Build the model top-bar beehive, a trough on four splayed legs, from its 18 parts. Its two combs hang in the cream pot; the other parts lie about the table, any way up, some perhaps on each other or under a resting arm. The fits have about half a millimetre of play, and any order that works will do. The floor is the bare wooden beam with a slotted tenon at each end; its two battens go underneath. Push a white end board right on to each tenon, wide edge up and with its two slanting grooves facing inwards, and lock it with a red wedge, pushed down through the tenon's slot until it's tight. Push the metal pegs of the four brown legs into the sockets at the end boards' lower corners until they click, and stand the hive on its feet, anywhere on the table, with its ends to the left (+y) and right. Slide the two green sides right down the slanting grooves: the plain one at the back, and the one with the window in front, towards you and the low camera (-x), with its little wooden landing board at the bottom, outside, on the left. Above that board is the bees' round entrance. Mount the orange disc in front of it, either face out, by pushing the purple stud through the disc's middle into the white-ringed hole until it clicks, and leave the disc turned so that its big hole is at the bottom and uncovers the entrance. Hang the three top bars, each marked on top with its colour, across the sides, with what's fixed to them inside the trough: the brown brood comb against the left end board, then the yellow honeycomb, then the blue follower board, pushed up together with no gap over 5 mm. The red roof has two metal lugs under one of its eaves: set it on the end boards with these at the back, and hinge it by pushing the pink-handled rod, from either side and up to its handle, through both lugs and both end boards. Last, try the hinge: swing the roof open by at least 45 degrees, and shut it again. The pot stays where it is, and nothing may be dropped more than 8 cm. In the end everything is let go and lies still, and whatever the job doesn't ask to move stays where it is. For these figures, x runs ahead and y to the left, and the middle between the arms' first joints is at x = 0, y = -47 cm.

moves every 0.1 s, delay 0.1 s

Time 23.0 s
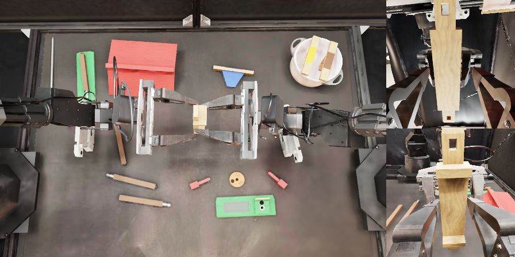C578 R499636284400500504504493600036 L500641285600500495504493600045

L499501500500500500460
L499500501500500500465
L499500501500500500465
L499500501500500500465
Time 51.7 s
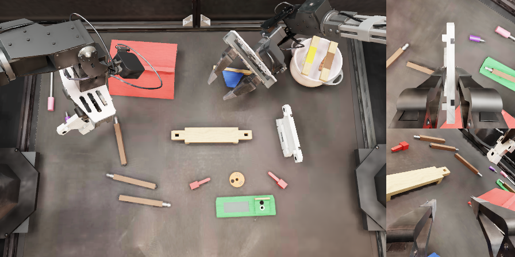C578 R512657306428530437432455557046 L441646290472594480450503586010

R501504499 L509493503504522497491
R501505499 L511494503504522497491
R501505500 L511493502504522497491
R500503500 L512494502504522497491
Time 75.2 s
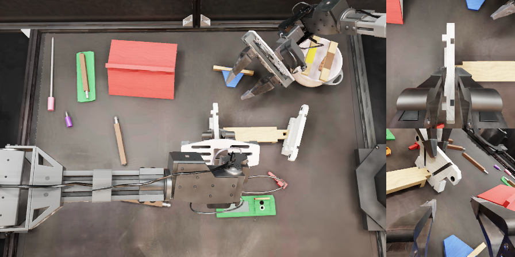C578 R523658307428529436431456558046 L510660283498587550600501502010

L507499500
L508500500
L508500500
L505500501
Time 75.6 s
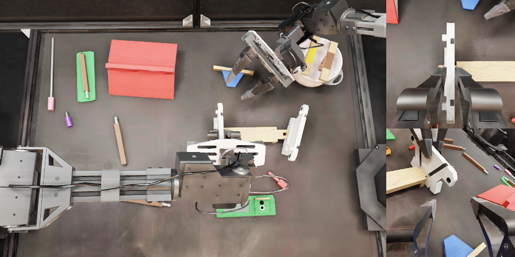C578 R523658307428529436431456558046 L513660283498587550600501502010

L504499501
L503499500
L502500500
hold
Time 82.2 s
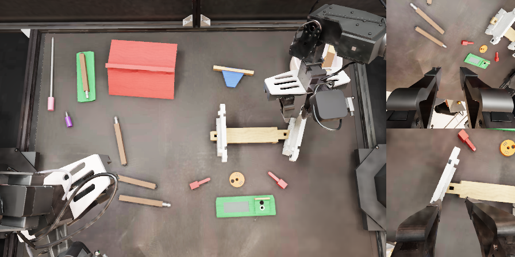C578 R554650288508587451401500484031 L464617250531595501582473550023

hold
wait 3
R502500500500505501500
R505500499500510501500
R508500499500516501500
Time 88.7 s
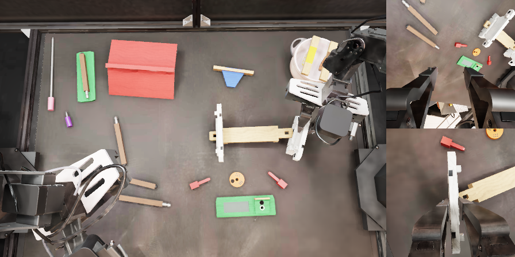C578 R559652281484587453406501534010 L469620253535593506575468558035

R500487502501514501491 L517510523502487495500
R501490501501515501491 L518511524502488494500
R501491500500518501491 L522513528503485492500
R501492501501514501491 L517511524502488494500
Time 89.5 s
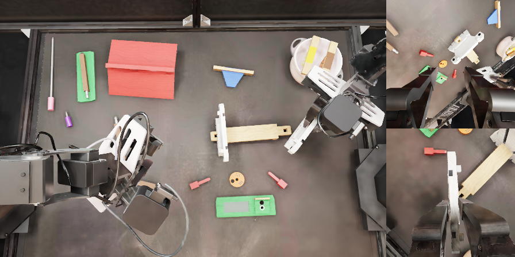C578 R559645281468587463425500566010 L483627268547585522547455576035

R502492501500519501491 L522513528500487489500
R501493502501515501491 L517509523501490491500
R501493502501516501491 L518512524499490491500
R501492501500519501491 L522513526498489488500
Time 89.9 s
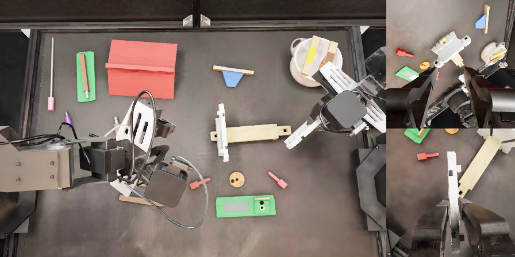C578 R559642281461587470439500579010 L490631275553580528531451581035

R501494501500514501491 L516511522499491490500
R501493502501515501491 L516512521497492489500
R502492502500519500491 L520517520495492487500
R501490502501522501491 L523522520491492484500
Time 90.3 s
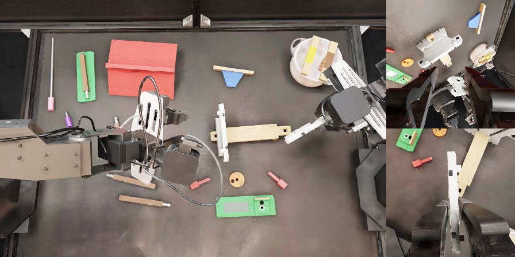C578 R560639282456587479458501591010 L497636281561573530515452586035

R501490502501522500491 L521523519489493484500
R502492501501522500491 L518525513487495485500
R501493501501521500491 L516525508486497486500
R502495501501522500491 L512526502484499488500
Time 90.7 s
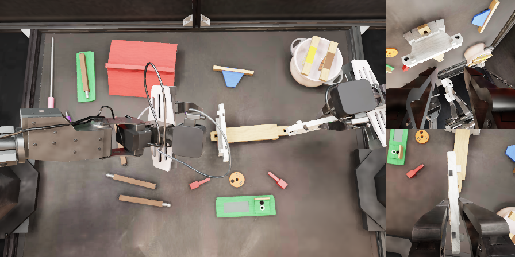C578 R560636282452587490482501598010 L503644285571566525501463593035

R502497501501521499491 L509527497482500490500
R502499502502521499491 L505527494481500492500
R502501503502522499491 L502529492482502493500
R501502503502521500491 L499532492484503495500
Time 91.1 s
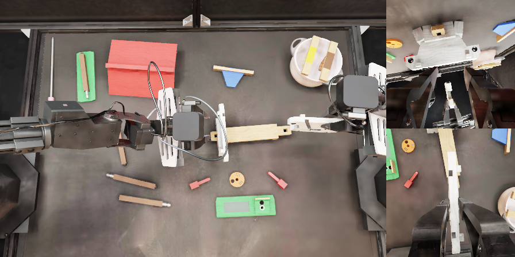C578 R561634281453588505514502599010 L507655283579560510497488599035

R500502504503521501491 L497534492485502496500
R500504505503521501491 L499531496491500498500
R499505504503520502491 L500529500496499499500
R500508504503519501491 L504522501
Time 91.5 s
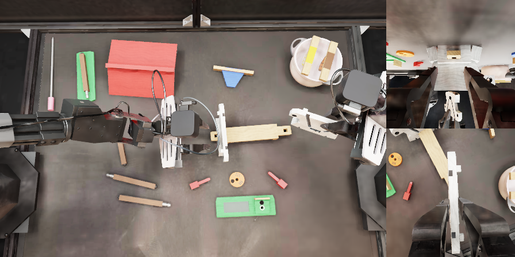C578 R561635282455588517539502592010 L507665280581559501498501600035

R500508504503518501491 L507517502
R500509503503517501491 L509510503
R500510504503517500491 L511505502
R500510503503517500491 L508499501
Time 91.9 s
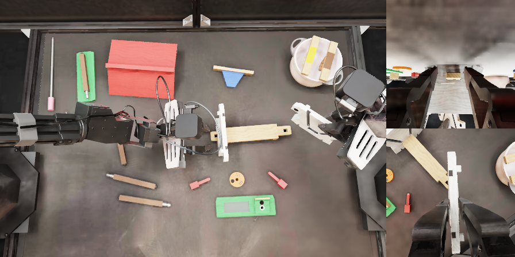C578 R561638282461587530564502577010 L508673281580560501497502600035

R501512503503518499491 L505497500
R501512504502519499491 L505494500
R501513504502519498491 L504494500
R501513503502519498491 L504494501
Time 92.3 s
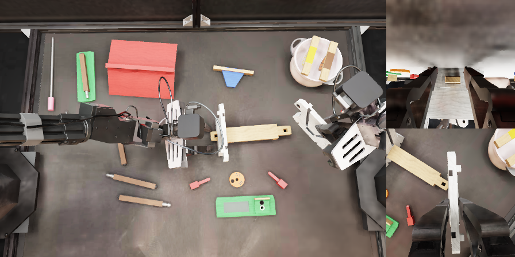C578 R561642282469587538580503560010 L509674281580560501496502600035

R501513503502519498491 L504494501
R501511503503519499491 L503494500
R501511503502520499491 L502497500
R499510503502520499491 L501497499
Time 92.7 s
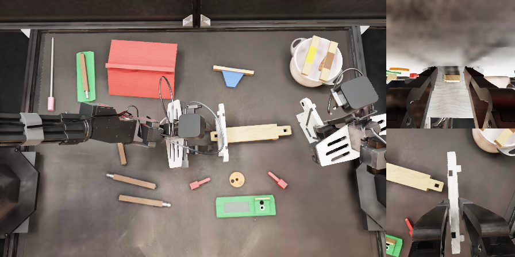C578 R563648283484588545595501532010 L509673281581559501497502600035

R498509503502520500491 L502496500
R497508503502518500491 L501497501
R497508504502515500491 L500498501
R494509503502510500491
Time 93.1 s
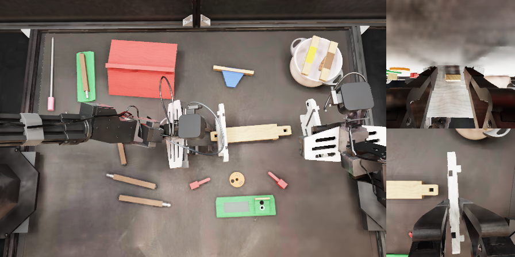C578 R563651283495588548600500510010 L510673281581559501497502600035

R491510503502505500491 L500498500
R490509502
R490507502 L501497500
R490505502 L501497500
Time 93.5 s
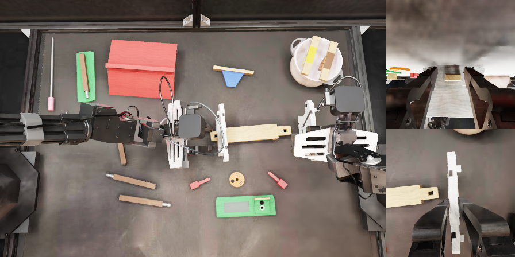C578 R562656283500587549600499501010 L510673281581559501497502600035

R492506502
R491505503
R491505502
R492503502
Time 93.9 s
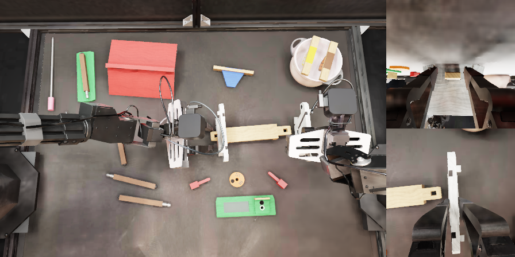C578 R560658283500587549600499501010 L510672281581558501497501600035

R494501502
R495499502
R495498502
R495498502
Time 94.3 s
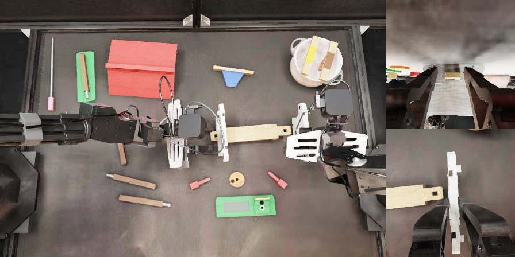C578 R560659283500587549600499501010 L510672281581558501497501600035

R496498502
R496499501
R498499501
hold
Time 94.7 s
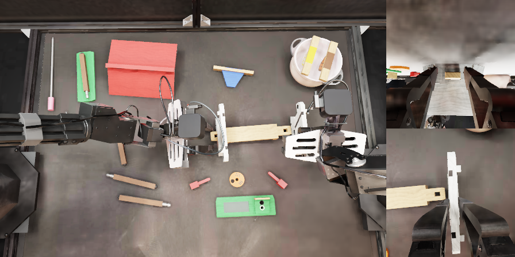C578 R559659284499587550600500502010 L510672281581558501497501600035

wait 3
R500501502
R501504504
R501504505
R503504505
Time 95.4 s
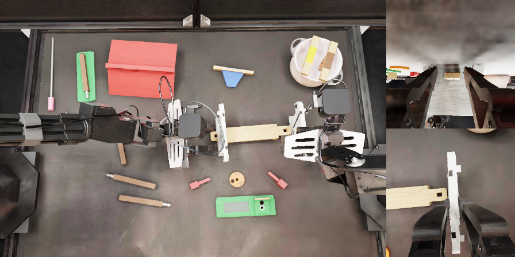C578 R558659284498587550600501503010 L510672281581558501497501600035

R503503504
R504502502
R504502501
R504502501
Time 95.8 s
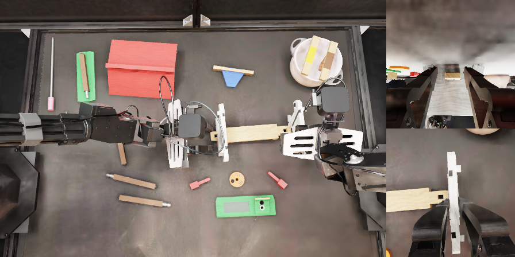C578 R558659285498587550600501503010 L510672281581558501497501600035

R504502501
R504501501
R502501501
hold
hold
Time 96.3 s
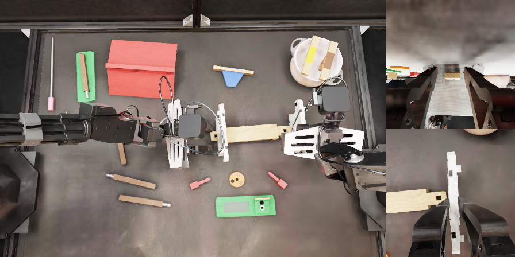C578 R558660285499587550600500503010 L510672281581558501497501600035

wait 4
R498500500500499498491
R496501501
R494499501
R494498501
R495498501
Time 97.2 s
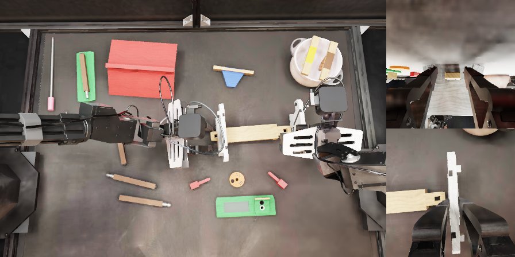C578 R558660285501587550600497504010 L510672281581558501497501600035

R496499500
R495498500
R494498500
R494498500
R495499500
R496499499
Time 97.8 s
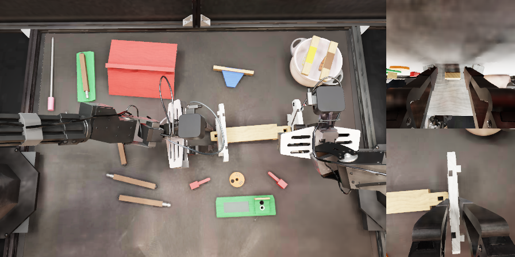C578 R557660285500587550600498504010 L510672281581558501497501600035

R496499500
R493499500
R491499499
R492499499
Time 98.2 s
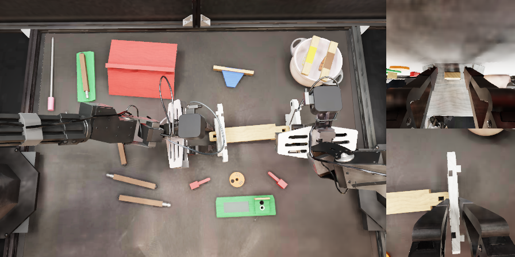C578 R555660286500587550600498503010 L510672281581558501497501600035

R491499498
R491498499
R490499499
R500500500500500500491
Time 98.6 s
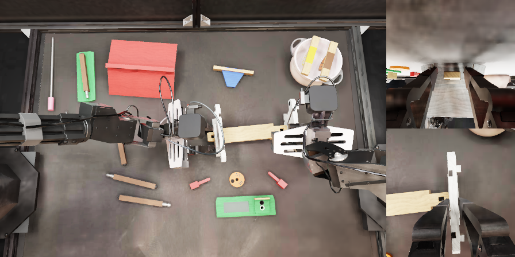C578 R554660286503587550600496502010 L510672281581559501497501600035

R500500500
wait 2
R504501499
R508500500
R508501499
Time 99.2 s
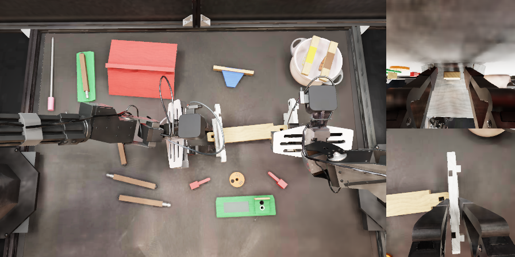C578 R555660286501587550600497502010 L510672281581559501497501600035

R509500501500498501491
R510500503500495502491
R512499504500494502491
R509499503501495502491
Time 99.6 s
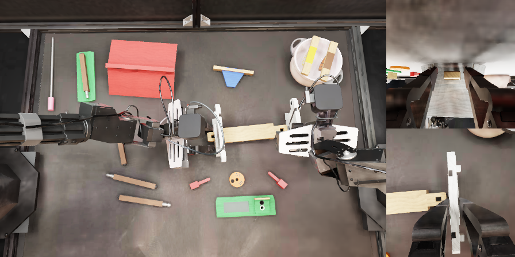C578 R557660287498587549600499506010 L510672281581558501497501600035

R506499502
R503500500
R501500500
R499500500
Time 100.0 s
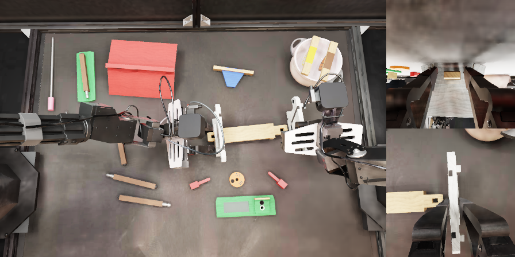C578 R558660287495587550600500509010 L510672281581558501497501600035

R497500499
R496500499
R497499500
R497499500
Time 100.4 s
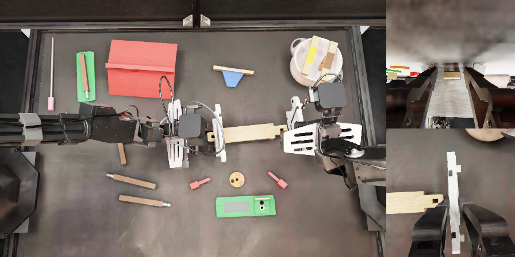C578 R557660287496587550600500509010 L510672281581558501497501600035

R498499499
R498499499
R498499499
hold
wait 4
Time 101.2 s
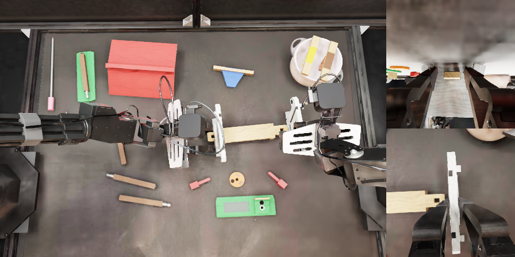C578 R557660287495586550600500509010 L510672281581558501497501600035

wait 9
R498500500
R495500500499501500491
R494500499
R496501499
hold
hold
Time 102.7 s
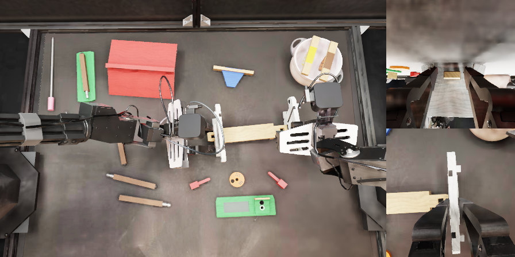C578 R555660287495587550600500508010 L510672281581558501497501600035

R498500500
R497500500
R497501499
R497500500
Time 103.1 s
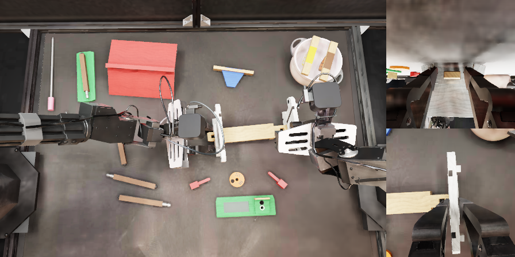C578 R555660287496587550600500508010 L510672281581558501497501600035

R497500500
R495500499
R493500499
R492500499
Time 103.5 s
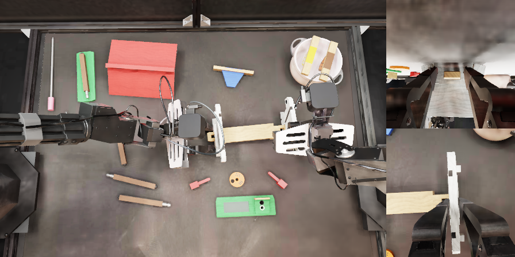C578 R553660287496587550600500508010 L510672281581558501497501600035

R493500500
R493500499
R493500500
R493500499
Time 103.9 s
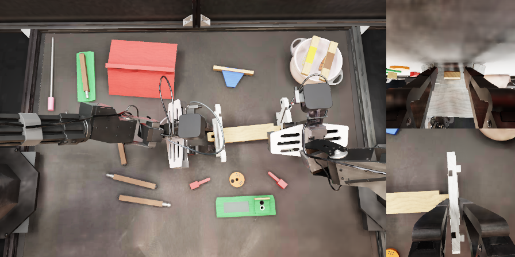C578 R550660287496587550600500509010 L510672281581558501497501600035

R493500500
R492500499
R492500499
R492500499
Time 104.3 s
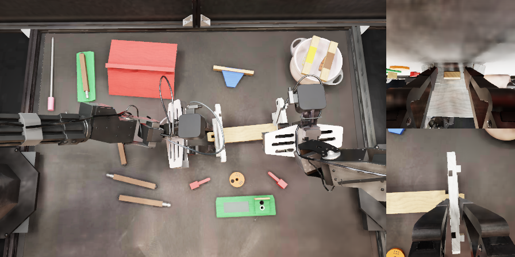C578 R548660286496587550600500509010 L510672281581558501497501600035

R491499499
R494499500
R495499500
R495499499
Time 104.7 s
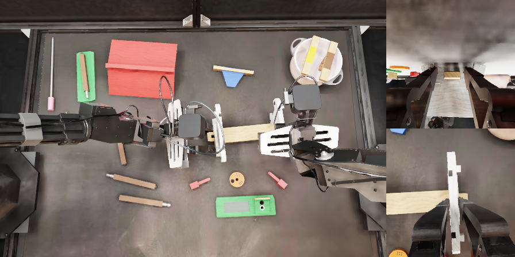C578 R547660286497587550600499508010 L510672281581558501497501600035

R495498500
R500500500500500500491
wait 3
R501501500500500500515
R500500500500500500515
R501500500500500500512
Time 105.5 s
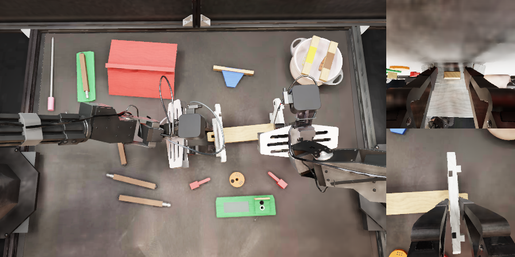C578 R547660286497587550600499508021 L510672281581558501497501600035

hold
hold
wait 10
R501487492 L492486501501500501500
R501473484 L485472503502498502500
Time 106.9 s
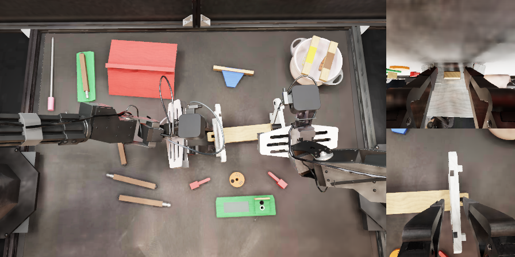C578 R547659286497587550600499508023 L509672281581559501497501600035

R502470475502494501500 L481462506506494505500
R502472471503489503500 L481461506509492508500
R502482476503488502500 L485472502507493508500
R505490480504488501500 L482474497505494509500
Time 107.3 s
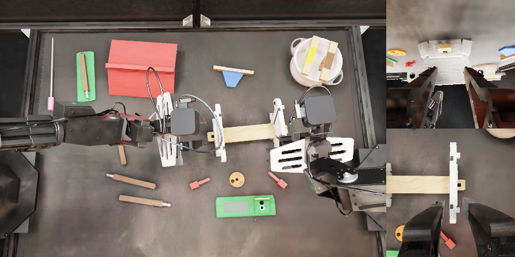C578 R547650277491585551599501516023 L505659283578562511491494599035

R507495481504488500500 L477474495505493510500
R506497480504487501500 L475471494505493510500
R505500480505487501500 L472474489502495511500
R506502480505487501500 L469476486499494512500
